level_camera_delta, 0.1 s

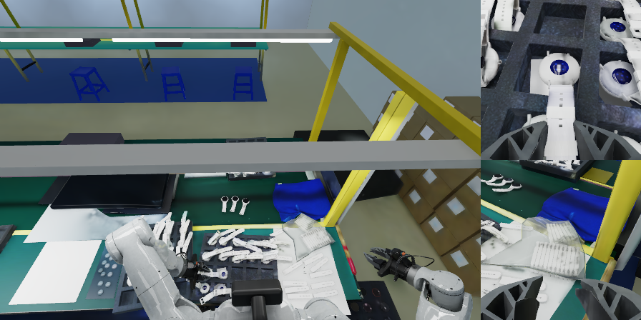R 551 905 357, -41 57 71, 85 -3 52, 32. L -143 1135 343, 66 75 5, 9 0 -100, 19. Camera 1178, 1 71 71, 100 -1 0

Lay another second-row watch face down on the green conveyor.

R500500500500500500499 L502500501500500500481
